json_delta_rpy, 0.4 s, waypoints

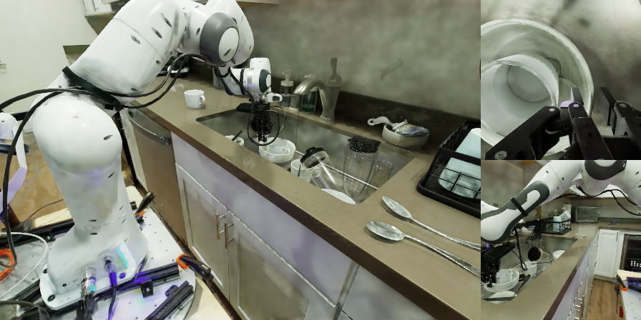R 690 198 -110, 1 -11 -99, -18 98 -11, 24. Camera -18 -491 345, 55 66 -50, 77 -64 0

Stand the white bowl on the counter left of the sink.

{"arm": {"position": {"x": 7.1, "y": 0.9, "z": -25.0}, "rotation": {"roll": 0.6, "pitch": -1.2, "yaw": -1.1}, "grip": 0.26}}
